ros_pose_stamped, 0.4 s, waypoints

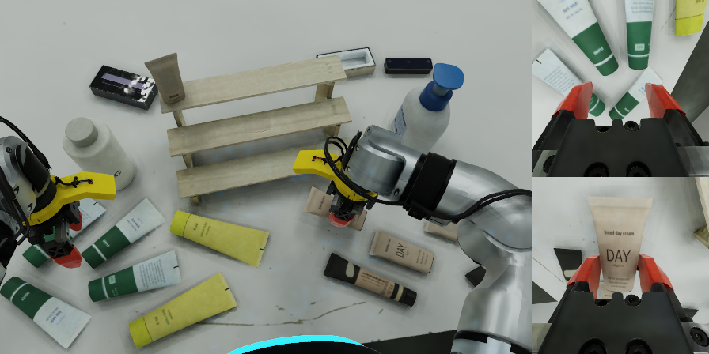R 280 -121 44, -8 9 -99, 88 -47 -12, 35. L 263 261 91, -25 -4 -97, -95 -19 25, 56. Camera 83 20 639, 41 -5 -91, -12 -99 0
right_pose: {position: {x: 0.2799, y: -0.1205, z: 0.0441}, orientation: {x: -0.857, y: -0.512, z: 0.014, w: 0.059}}
right_gripper: {position: 0.0354}
left_pose: {position: {x: 0.2633, y: 0.2608, z: 0.0912}, orientation: {x: 0.765, y: -0.631, z: -0.083, w: 0.095}}
left_gripper: {position: 0.0557}

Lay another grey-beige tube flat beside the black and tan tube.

right_pose: {position: {x: 0.2825, y: -0.1271, z: 0.0192}, orientation: {x: -0.862, y: -0.503, z: 0.034, w: 0.054}}
right_gripper: {position: 0.0293}
left_pose: {position: {x: 0.2631, y: 0.2609, z: 0.0910}, orientation: {x: 0.766, y: -0.631, z: -0.084, w: 0.095}}
left_gripper: {position: 0.0554}
